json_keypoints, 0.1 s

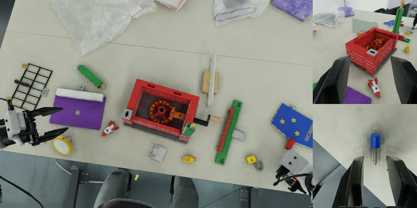R 193 -402 18, 7 9 -99, 80 -60 0, 25. L 222 230 193, 48 -86 -14, -87 -49 0, 45. Camera 141 -16 837, 24 4 -97, 17 -98 0
{"right": {"points": [184.3, -413.5, 137.3, 175.3, -388.9, 18.0, 211.1, -415.9, 18.2]}, "left": {"points": [163.6, 334.2, 209.7, 193.4, 214.6, 193.0, 249.9, 246.3, 192.7]}}

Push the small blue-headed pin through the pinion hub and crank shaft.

{"right": {"points": [185.4, -412.9, 132.2, 176.6, -388.6, 12.9, 212.5, -415.3, 13.2]}, "left": {"points": [163.6, 334.0, 209.8, 193.6, 214.6, 193.0, 249.6, 246.0, 192.7]}}
